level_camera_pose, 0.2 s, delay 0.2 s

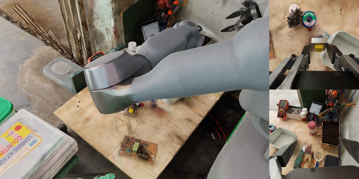R 382 612 924, -71 61 35, 42 -2 91, 101. L 81 748 679, -24 96 14, 37 -4 93, 34. Camera 864, -1 75 67, 100 1 0
R596653481429561535542498591101 L520687420476596514537496593034

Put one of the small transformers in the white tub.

L538688438473589536574495567000
